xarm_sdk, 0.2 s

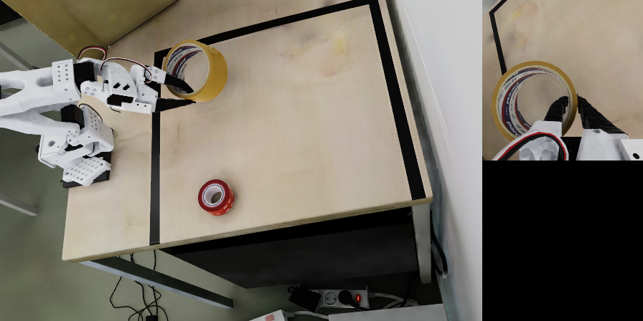R 201 47 66, 60 12 -79, -35 -85 -40, 9. Camera 481 -377 631, -30 43 -85, 94 -4 -35
arm.set_servo_cartesian([200.6, 47.0, 66.0, -153.3, -27.6, -35.8])
arm.set_gripper_position(70)

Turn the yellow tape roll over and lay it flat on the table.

arm.set_servo_cartesian([200.4, 43.3, 70.0, -149.7, -23.9, -43.9])
arm.set_gripper_position(0)
